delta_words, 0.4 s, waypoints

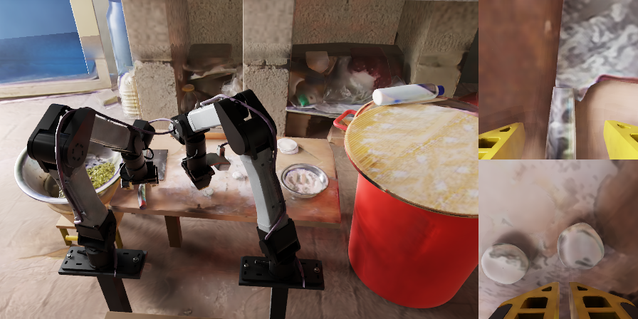R -126 806 896, 0 100 5, 52 4 -85, 6. L -307 816 913, -6 94 34, 98 0 18, 54. Camera 839, 0 62 79, 100 1 0

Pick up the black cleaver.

R right 31 down 15 away 4 tipnear 3 open 1 L down 4 near 3 tipnear 1 open 1
